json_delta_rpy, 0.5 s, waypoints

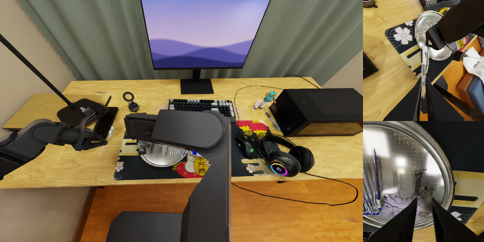R 581 7 26, 0 -2 -100, -12 99 -2, 29. L 514 146 139, 20 -55 -81, -49 -77 40, 7. Base. Camera 298 -163 594, 58 2 -81, 3 -100 0

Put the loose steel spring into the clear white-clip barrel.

{"right": {"position": {"x": 0.1, "y": 0.1, "z": -8.6}, "rotation": {"roll": 0.2, "pitch": -0.1, "yaw": -0.1}, "grip": 0.30}, "left": {"grip": 0.00}}
